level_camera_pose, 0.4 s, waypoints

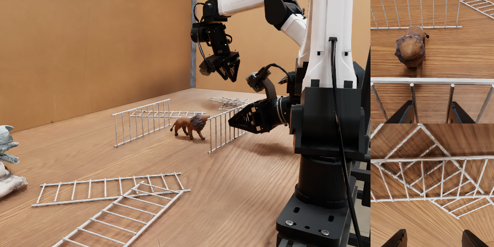R 159 139 1229, 32 92 23, -51 -4 86, 41. L 119 190 780, -81 32 49, 52 2 85, 27. Camera 243, 0 24 97, 100 0 0
R540535557532592523449496586041 L530547445419532549552502585027

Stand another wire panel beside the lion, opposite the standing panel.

R544541560536591522446501584042 L530545446417529548550500587014
